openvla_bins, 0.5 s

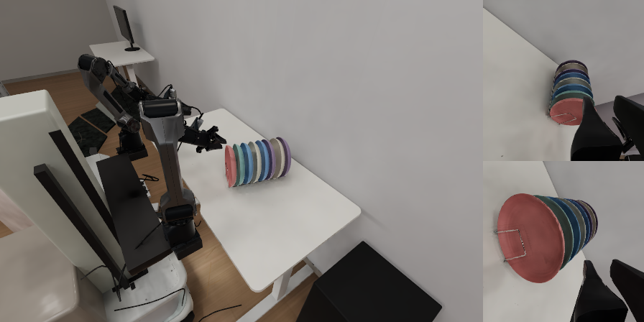R -82 -71 929, 77 15 61, 58 -57 -59, 26. L -258 -246 1115, 96 23 12, 20 -32 -93, 32. Camera 805, 0 -77 -64

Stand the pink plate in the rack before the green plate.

128 128 129 128 128 128 67 128 128 128 128 128 128 83
